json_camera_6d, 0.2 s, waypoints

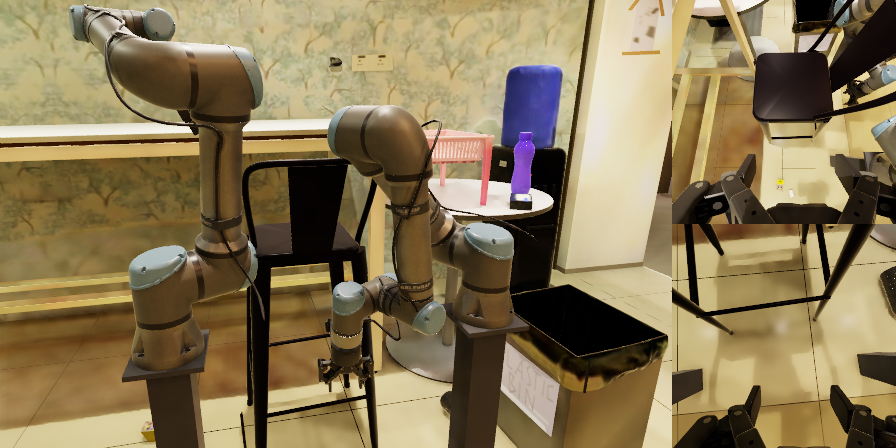R 24 431 1133, 0 86 51, 99 -6 11, 76. L -394 -262 1235, 44 83 34, 22 27 -94, 87. Camera 1160, -1 -96 -28
{"right": {"position": [0.024, 0.431, 1.133], "rotation": [-0.127, -0.504, 0.854, 0.992, -0.061, 0.112], "gripper": 0.076}, "left": {"position": [-0.394, -0.262, 1.235], "rotation": [0.873, -0.484, 0.066, 0.218, 0.267, -0.939], "gripper": 0.087}}

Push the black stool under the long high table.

{"right": {"position": [0.005, 0.502, 1.180], "rotation": [-0.193, -0.601, 0.776, 0.981, -0.097, 0.169], "gripper": 0.076}, "left": {"position": [-0.394, -0.262, 1.235], "rotation": [0.872, -0.485, 0.065, 0.218, 0.266, -0.939], "gripper": 0.087}}
